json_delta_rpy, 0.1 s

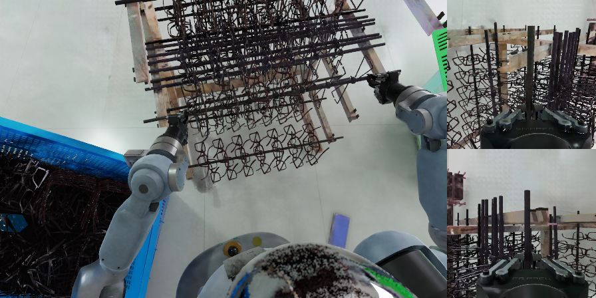R 450 -570 701, 79 -20 -58, -58 8 -81, 13. L 528 3 700, 73 -39 -56, 57 -9 82, 13. Camera 122 37 1389, 35 -13 -93, -35 -94 0

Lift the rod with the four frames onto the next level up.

{"right": {"position": {"x": 0.2, "y": 0.1, "z": -1.2}, "grip": 0.00}, "left": {"position": {"x": 0.2, "y": -0.1, "z": -1.8}, "grip": 0.00}}
